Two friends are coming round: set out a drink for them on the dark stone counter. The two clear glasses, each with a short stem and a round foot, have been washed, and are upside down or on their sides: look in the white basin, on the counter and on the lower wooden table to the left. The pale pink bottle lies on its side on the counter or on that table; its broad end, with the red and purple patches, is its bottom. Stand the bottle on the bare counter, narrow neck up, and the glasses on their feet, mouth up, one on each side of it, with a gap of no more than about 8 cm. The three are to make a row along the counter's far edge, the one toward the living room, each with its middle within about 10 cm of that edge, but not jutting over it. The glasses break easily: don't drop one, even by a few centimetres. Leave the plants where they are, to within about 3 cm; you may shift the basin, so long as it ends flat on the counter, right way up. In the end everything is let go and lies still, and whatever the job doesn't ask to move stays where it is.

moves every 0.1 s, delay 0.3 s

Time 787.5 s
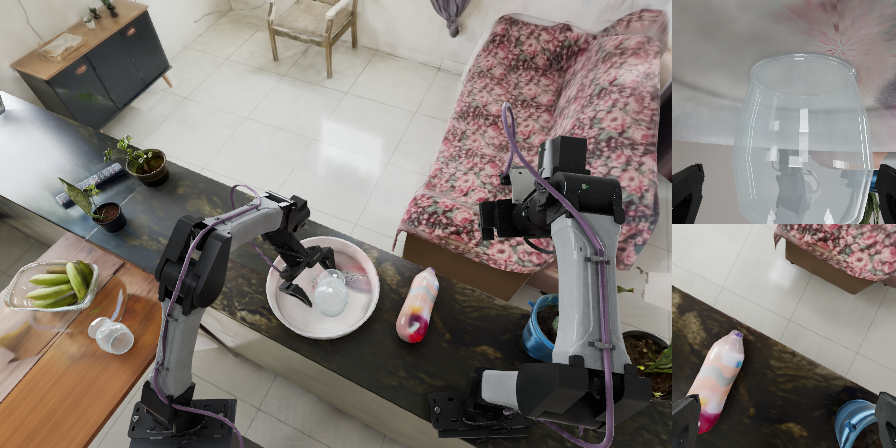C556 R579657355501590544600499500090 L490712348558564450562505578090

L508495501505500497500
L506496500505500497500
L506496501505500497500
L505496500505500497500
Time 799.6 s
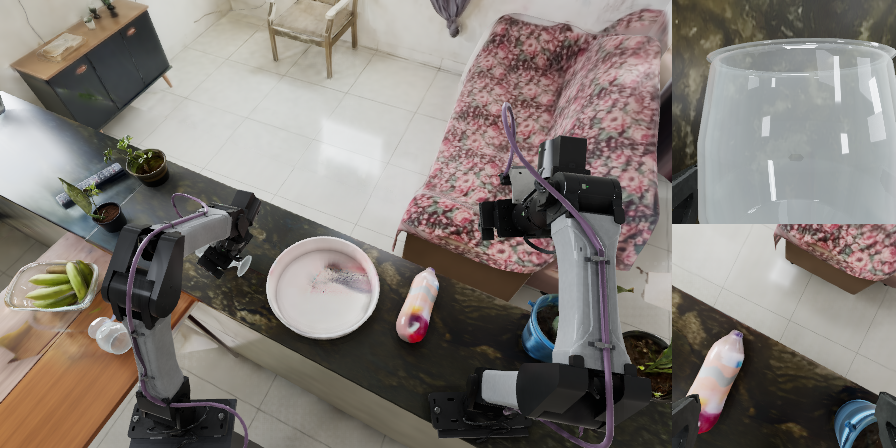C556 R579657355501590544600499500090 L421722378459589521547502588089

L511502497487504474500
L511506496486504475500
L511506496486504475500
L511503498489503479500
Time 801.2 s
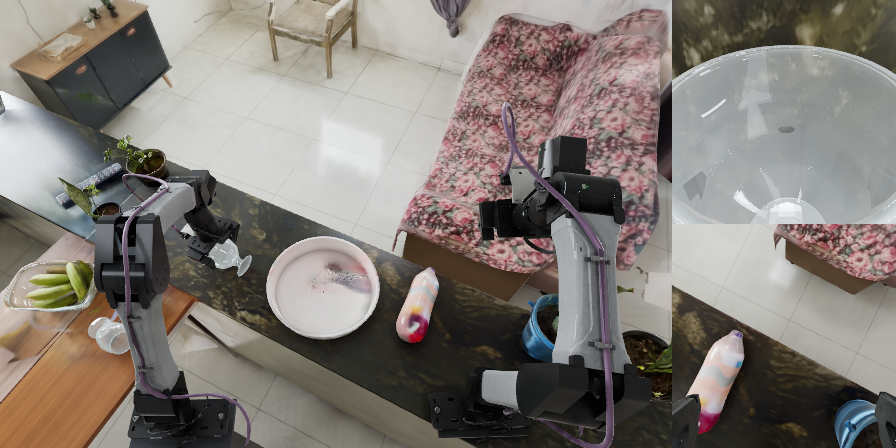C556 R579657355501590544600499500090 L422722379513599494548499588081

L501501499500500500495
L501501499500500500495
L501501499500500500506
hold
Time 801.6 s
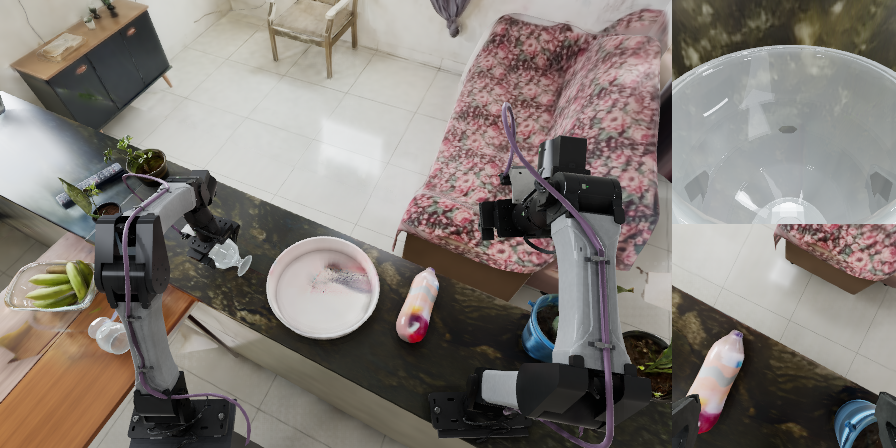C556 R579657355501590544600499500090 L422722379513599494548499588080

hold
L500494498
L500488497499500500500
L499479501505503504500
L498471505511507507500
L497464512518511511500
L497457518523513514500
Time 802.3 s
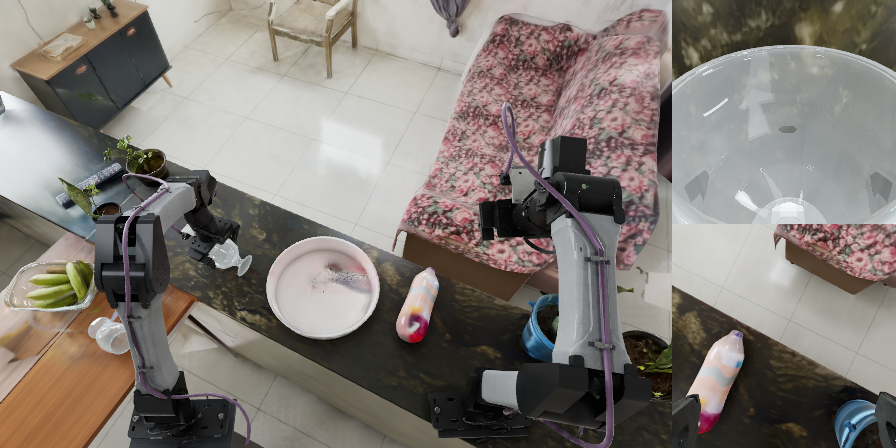C556 R579657355501590544600499500090 L422722379513599494548499588080

L495455526526513516500
L492458531526513518500
L489462534526511519500
L487463536526511520500
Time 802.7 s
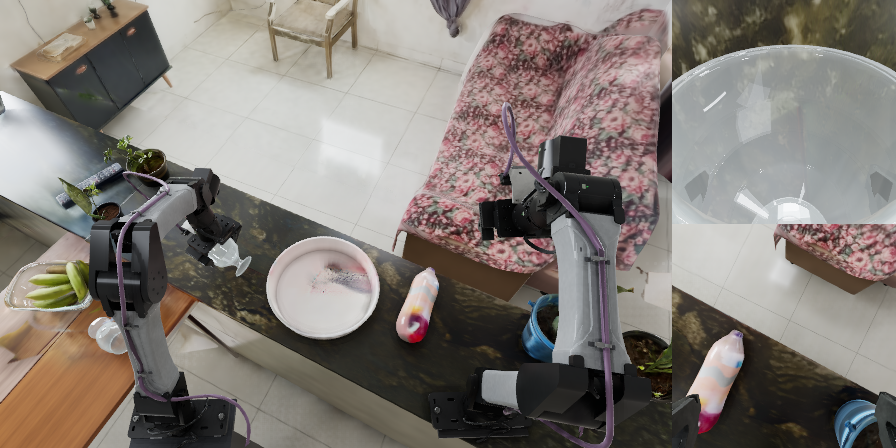C556 R579657355501590544600499500090 L423716378506600502556495582080

L486462538527510521500
L485459541529509521500
L485457545530508522500
L485455547531507522500
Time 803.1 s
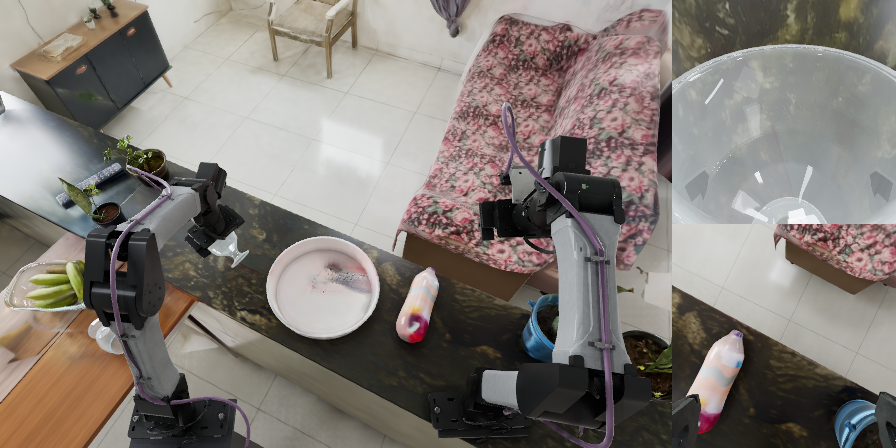C556 R579657355501590544600499500090 L422711384492598519568491573080

L484454549532506523500
L483452549532504523500
L482450551533502523500
L482447553534501523500
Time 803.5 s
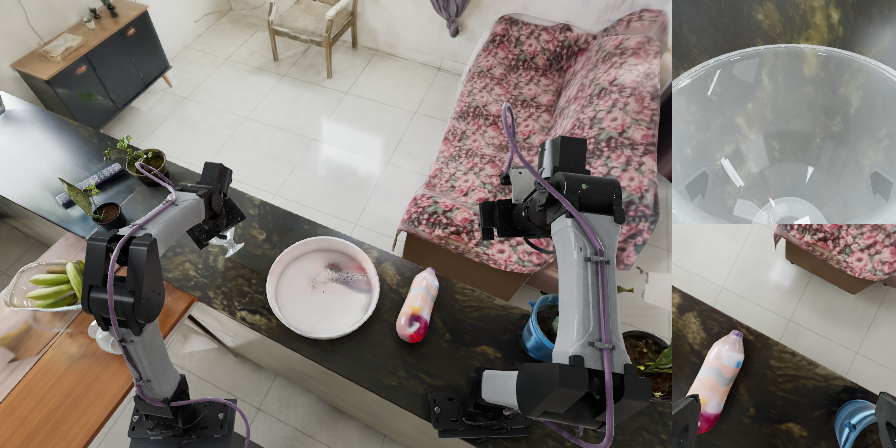C556 R579657355501590544600499500090 L420709390481592534575492565080

L482449554535499524500
L482452554534497524500
L482458554533494524500
L482464553532492523500
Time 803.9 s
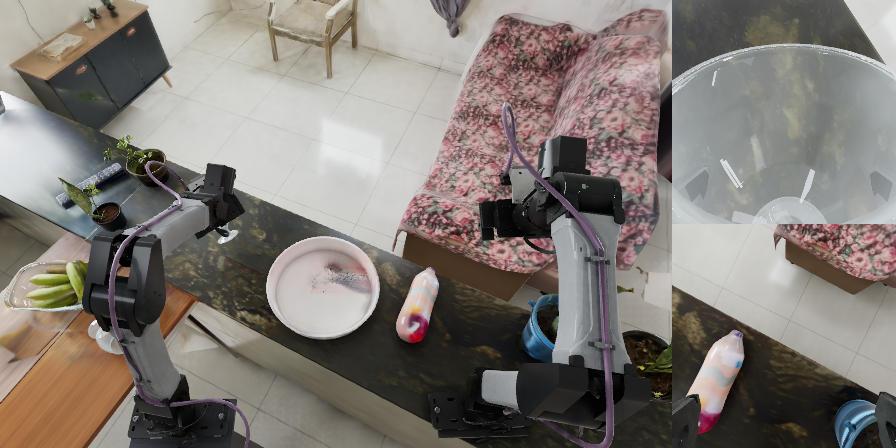C556 R579657355501590544600499500090 L416705401466577554582496557080

L481468550531490522500
L482467548532488521500
L485470542529489516500
L489469537526491510500
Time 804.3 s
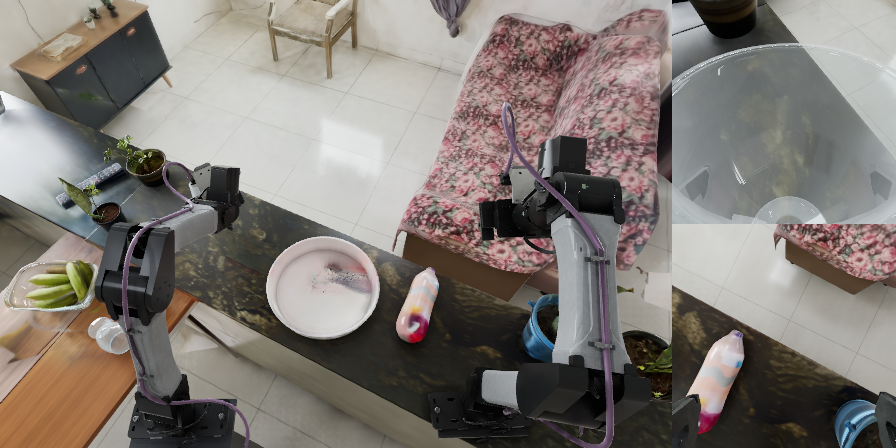C556 R579657355501590544600499500090 L412703413454559567583501556080

L492466531524492506500
L493464526522493503500
L494466523520494502500
L494468518517494501500
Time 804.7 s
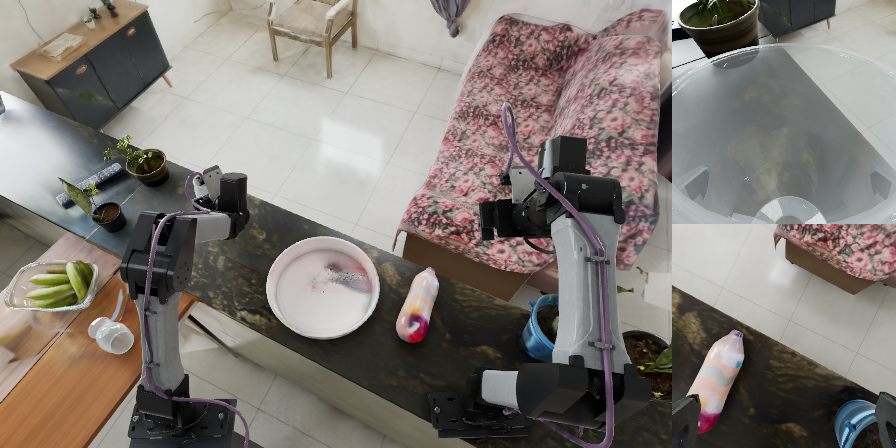C556 R579657355501590544600499500090 L409711423443542571580509560080

L495470515516494501500
L496473512514495501500
L496476510513495501500
L496479509512495501500
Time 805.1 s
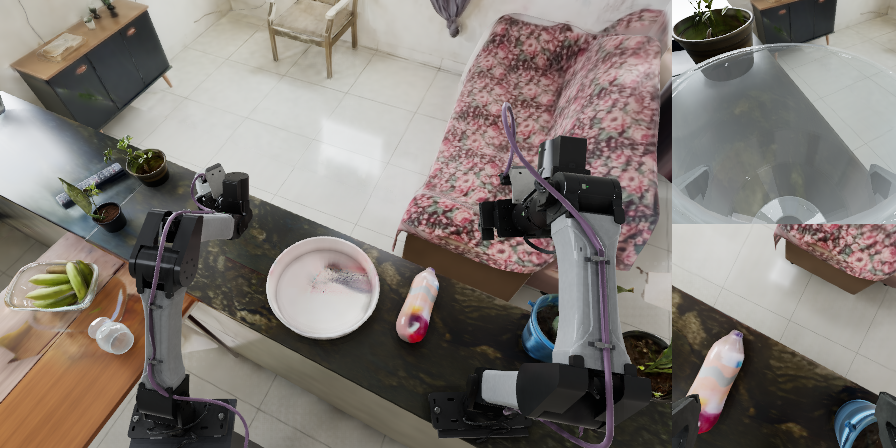C556 R579657355501590544600499500090 L409711426441536572579507561080

L496482509511495501500
L496482508511496501500
L496482508510496501500
L497482507509496501500
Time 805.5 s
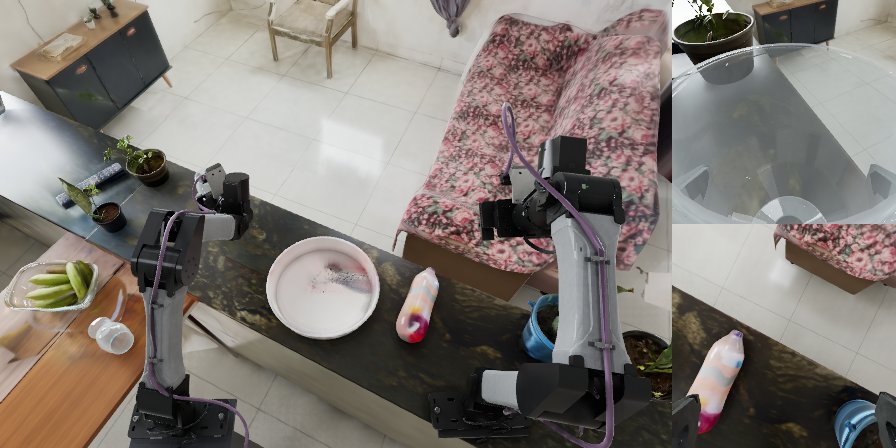C556 R579657355501590544600499500090 L409711427440534573579506562080

L497482506508496501500
L497482506508496501500
L496482506508496501500
L497482506508497500500
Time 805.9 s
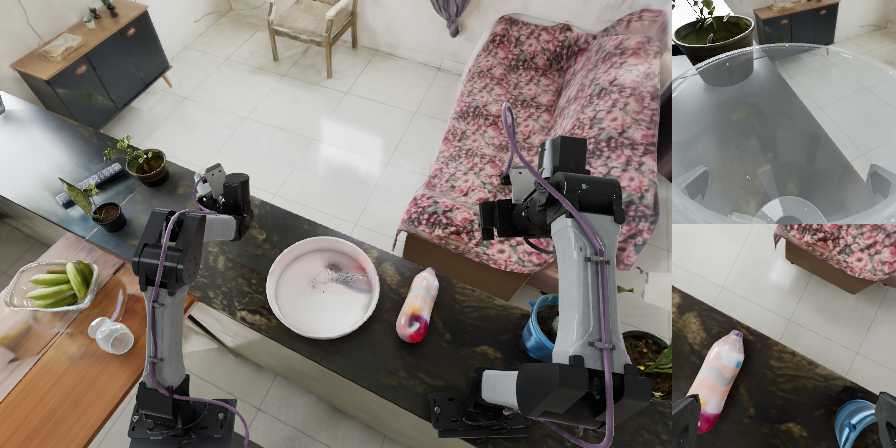C556 R579657355501590544600499500090 L408711428440532573578504562080

L498483505507498500500
L499484504506498499500
L500487503505499499500
L500491502503500499500
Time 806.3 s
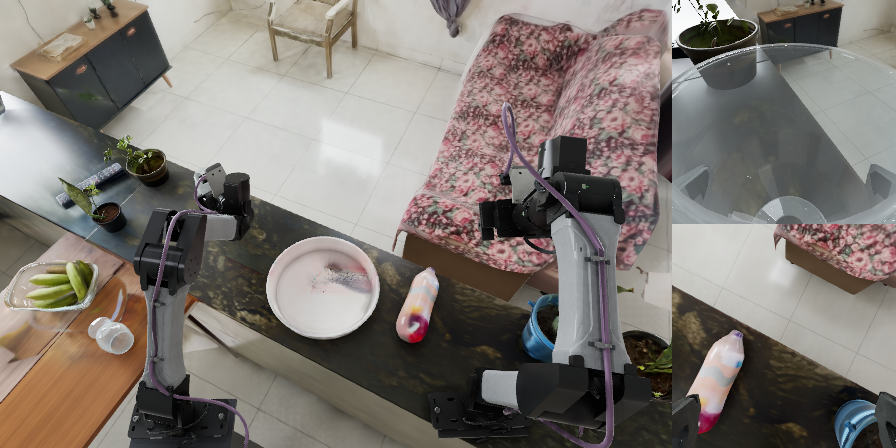C556 R579657355501590544600499500090 L408711428438530573577504564080

L500495501
L500496500
L501497500
L501497500
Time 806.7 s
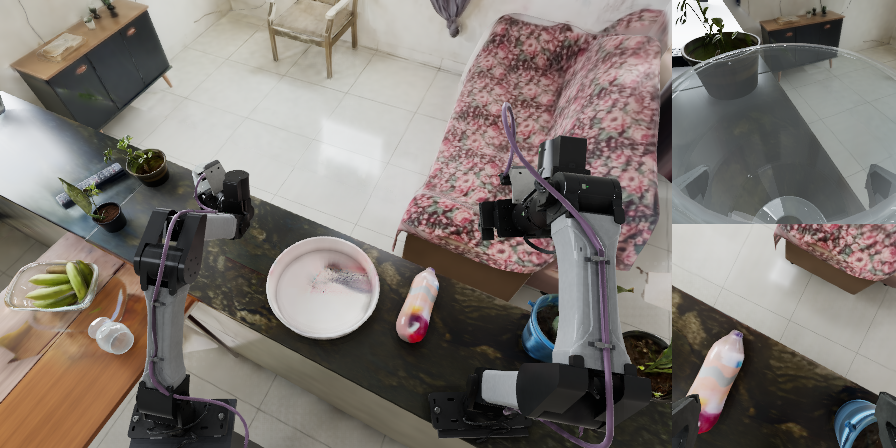C556 R579657355501590544600499500090 L407708429437527573576502565080

L501497500
L501497500
L501497500
L501497500
L501497500
L501497500
L501497500
L501497500
L500498500
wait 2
L500502499
L500502499
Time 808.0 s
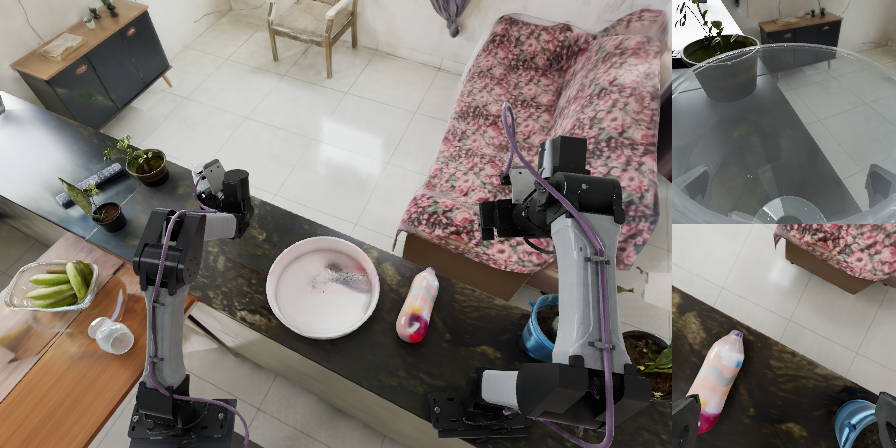C556 R579657355501590544600499500090 L408707430438527573576501565080

L500506499
L500509500
L500509500501500500500
L500512500
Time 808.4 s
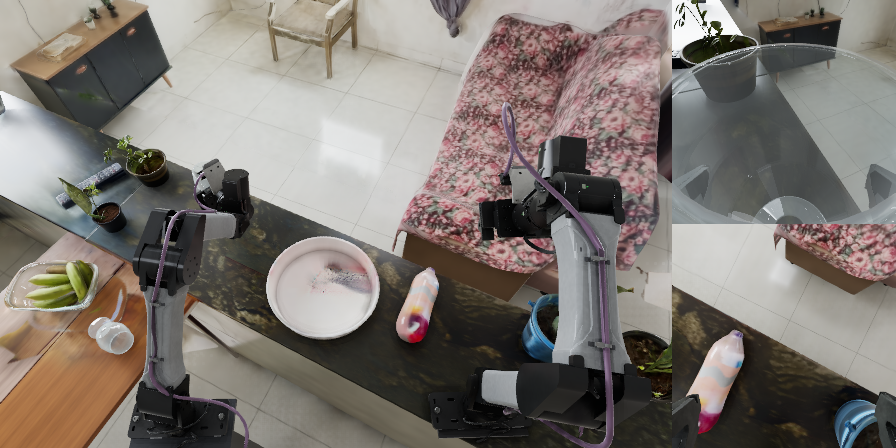C556 R579657355501590544600499500090 L408707430438527574577501564080

L500515500
L500519500
L500520500
L500523500
L499527499
L499528499497500501500
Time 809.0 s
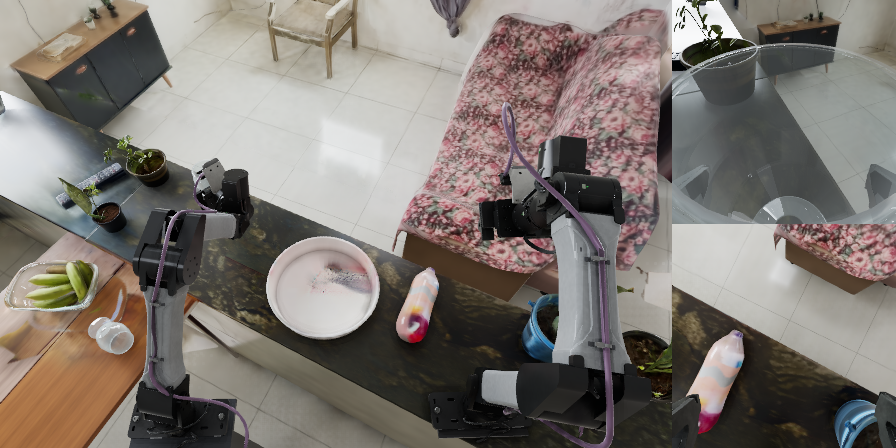C556 R579657355501590544600499500090 L408706430438525574577499564080

L499528499497500501500
L499528498496500501500
L499527498496500501500
L499526498496500501500
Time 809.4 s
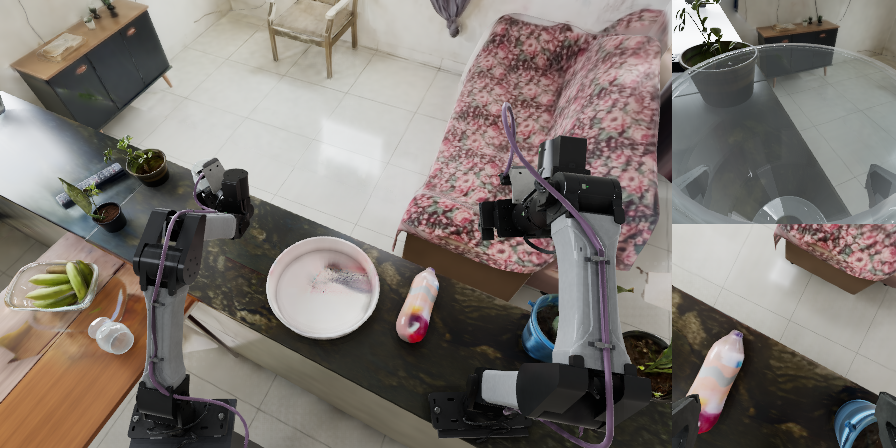C556 R579657355501590544600499500090 L408705430438524575577498564080

L499526498496500501500
L499524498496500501500
L499516499
L499505500
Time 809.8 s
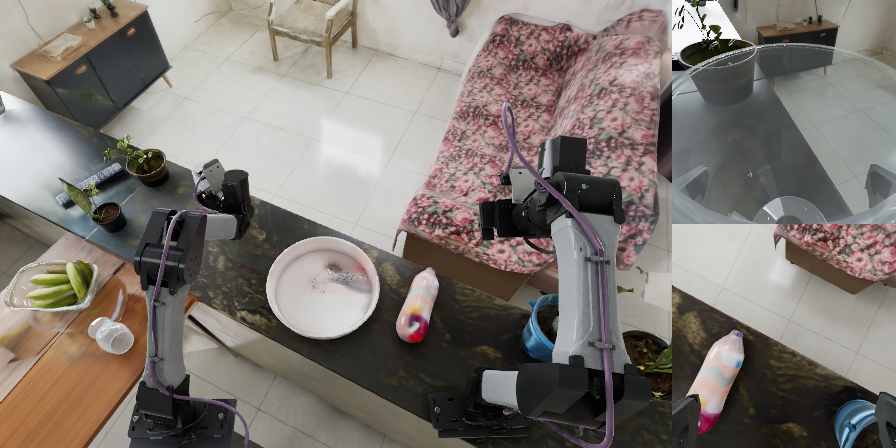C556 R579657355501590544600499500090 L408706430438525575577498564080

L499504499
L500504499
L500504499
L500504499
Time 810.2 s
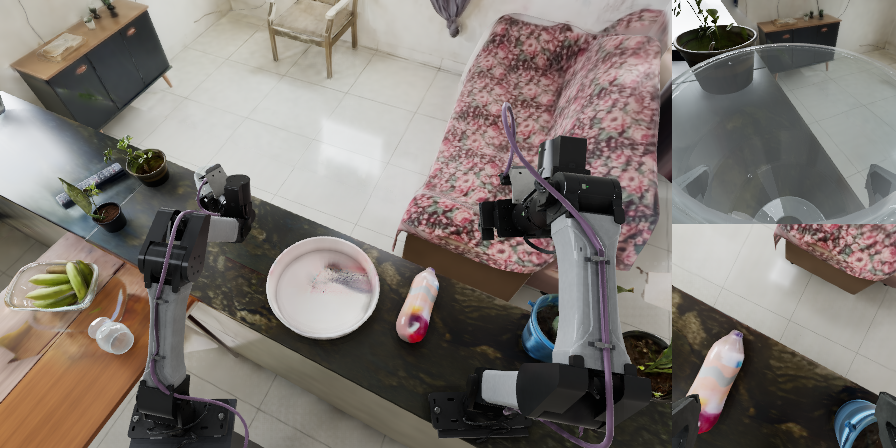C556 R579657355501590544600499500090 L408711430438526574577499564080

L499504499
L499504499
L500504499
L500504499
L500504499
L500504499
R494507499497503501500 L500504499499500500514
R489515497494506502500 L500504499499500500510
R479526495490509503500 L499503499499500500507
R475534494486512503500
R477532494487512503500 L500497500
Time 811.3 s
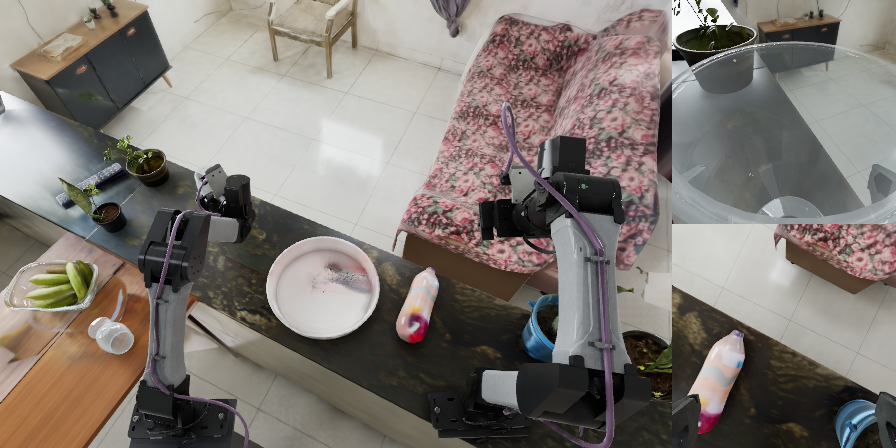C556 R579657355501590544600499500090 L408712430438526574577499564085

R479534494486514503500 L502495497
R479535493486515503500 L505494493
R479533493487514503500 L506492492
R477534493486514502500 L511485488
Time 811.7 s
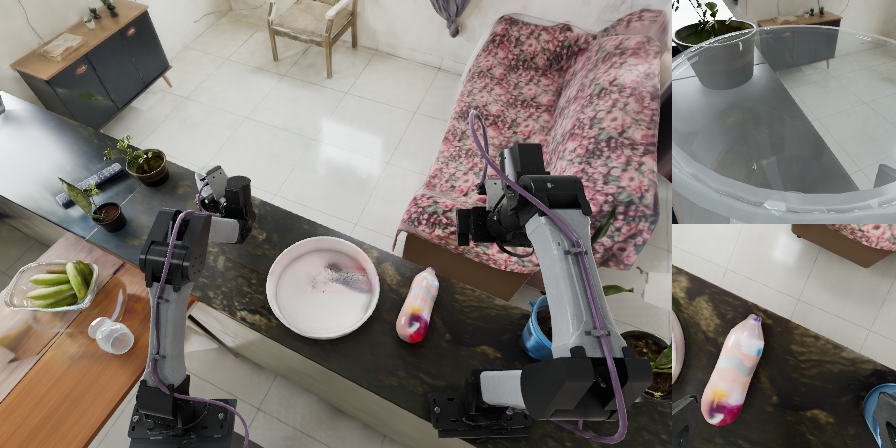C556 R570666354500595533600502494090 L408713430438527574577500564089

R477535494486514502500 L514476486503498499500
R478533494487513502500 L517470485504498499500
R478535494486513502500 L519464483506498499500
R477536493486513503500 L519463480506498499500
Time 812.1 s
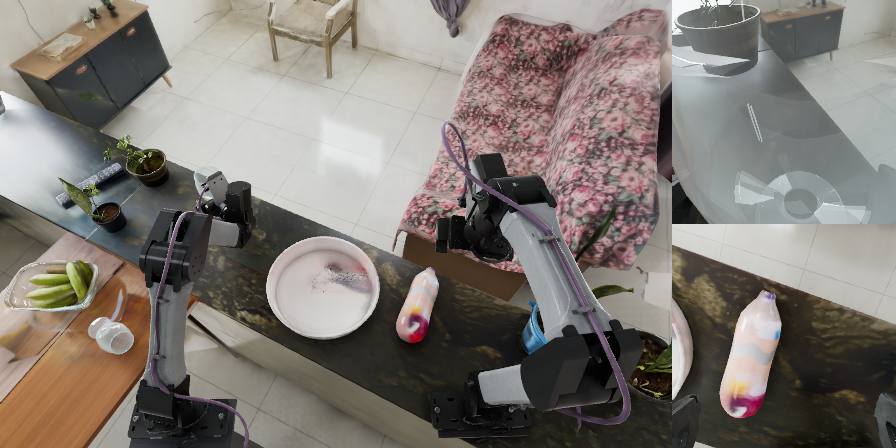C556 R562676352500598519599503484090 L408717426438530573577504564089

R477534493487512503500 L516467480506497499500
R479538491486512504500 L518466475501500499500
R479539491486512504500 L520465470497503499500
R482535491487511504500 L517466471496503499500
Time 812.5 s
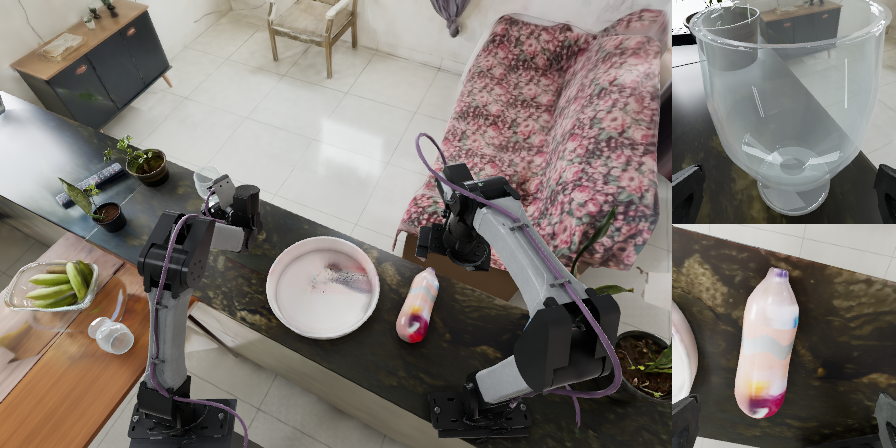C556 R555686351501600506596501474090 L414713421439530573577503563089

R486530492489509503500 L510462471494506498500
R491524492490507502500 L502463469491508497500
R494519492492505502500 L498470470489509498500
R496513492493503501500 L493467473488511497500
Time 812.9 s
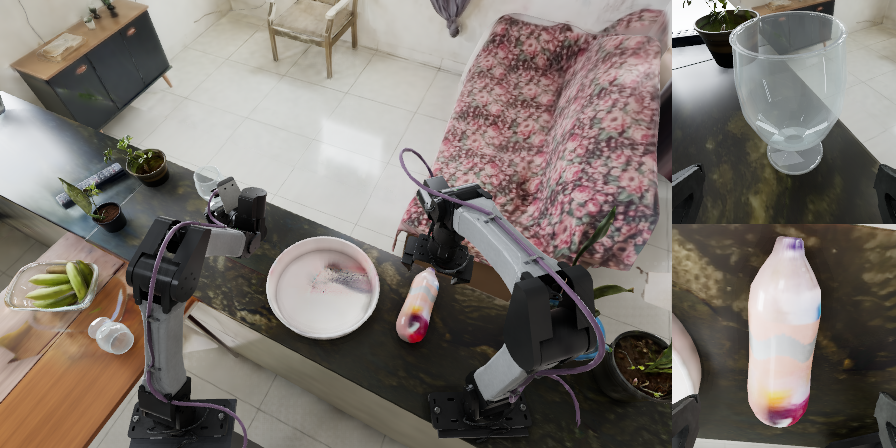C556 R550697349499600494594499465090 L419708413441533574579506561089

R497508492495502501500 L487470474486512497500
R498504492496502500500 L484476475486511498500
R499504492496501500500 L482474476485512499500
R499504491496501500500 L482475476484514499500
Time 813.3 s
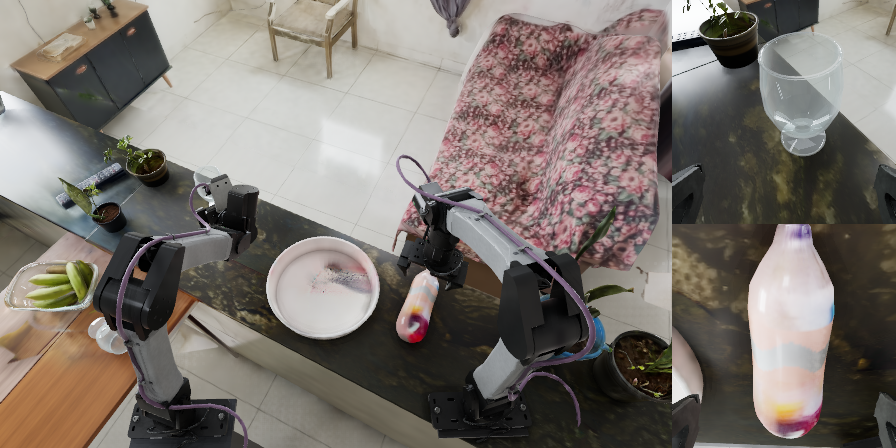C556 R549702349496599489592499460090 L421699405448541575584508553089

R499504491496501500500 L483479478485513499500
R499503492496500500500 L480475478485514499500
R499501495497500500500 L480473480485516498500
R500501495 L483471483487515498500
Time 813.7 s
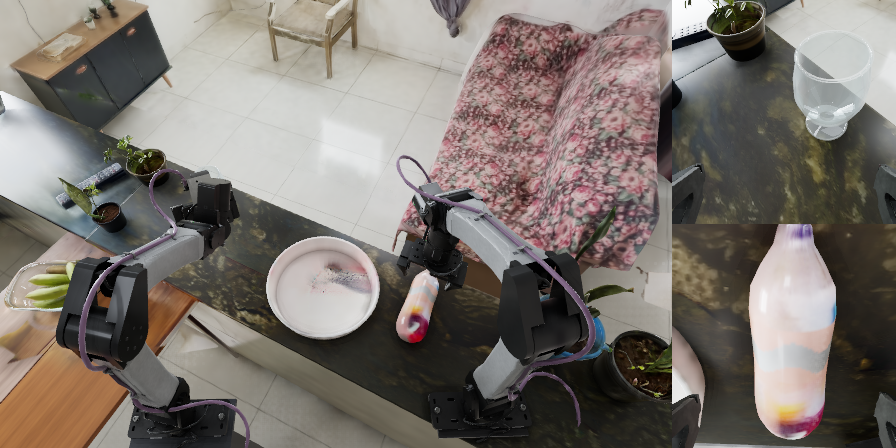C556 R548703348496599489591499459090 L412691397457554573589513543089

R500500496 L481466484488515498500
R500500497 L481467482487517498500
L482471483488515498500
L480470481488516498500
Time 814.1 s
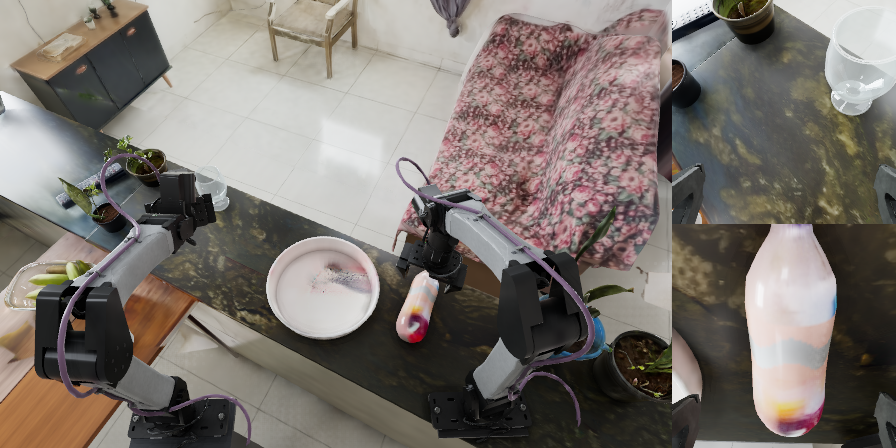C556 R548703347496599487591499459090 L403686391465566567593516533089

L481471479487517498500
L482472481489516498500
L484475482489515498500
L489483483489514498500
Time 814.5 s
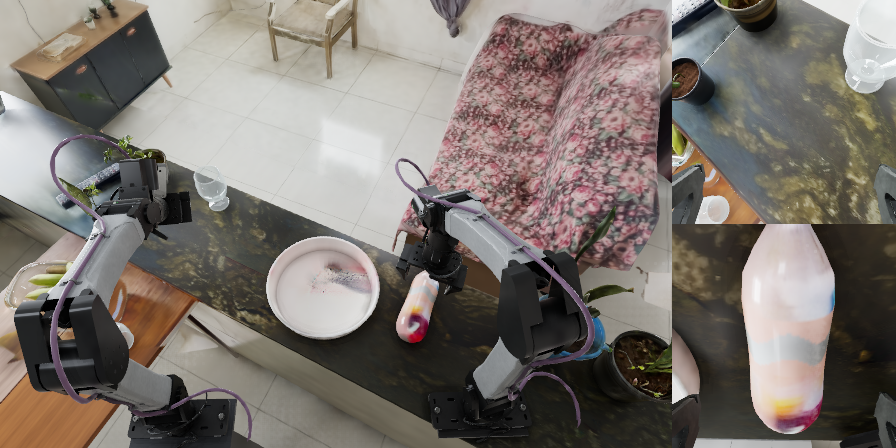C556 R548703347496599486591498459090 L394680386474575561596517520089

L491488486490513498500
L492491487491511498500
L494491489493509498500
L496489492496508499500
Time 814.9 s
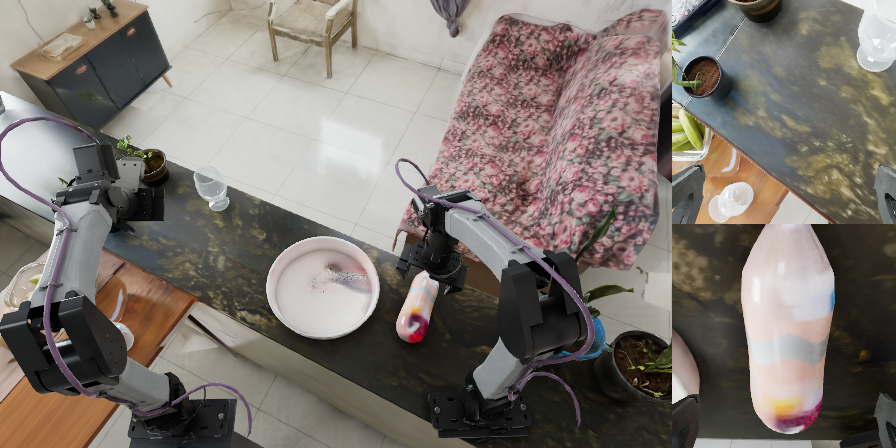C556 R548703346496599486591498459090 L385672382480581555598517510089

L497488494498506499500
L497488496499505499500
L497487498499505499500
L496488498499504499500
